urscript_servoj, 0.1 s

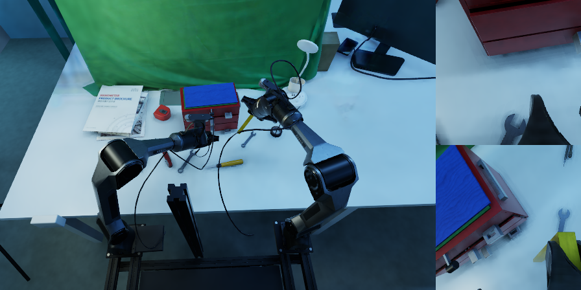R joints 21 90 -75 -7 47 54, 393 -176 207, 52 9 -85, -42 -84 -35, 14. L joints -52 109 -72 45 42 -76, 363 33 87, 57 1 -82, -3 -100 -3, 36. Camera -199 -25 914, 54 -1 -84, -2 -100 0
servoj([0.3605, 1.5671, -1.3045, -0.1241, 0.8203, 0.9392]) # right
rq_move(220) # right
servoj([-0.9082, 1.9109, -1.2634, 0.7777, 0.7284, -1.3226]) # left
rq_move(162) # left

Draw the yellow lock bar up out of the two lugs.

servoj([0.1937, 1.5344, -1.1822, 0.1434, 0.7763, 0.9162]) # right
rq_move(255) # right
servoj([-0.9767, 2.1203, -1.5088, 0.9238, 0.8409, -1.5709]) # left
rq_move(164) # left
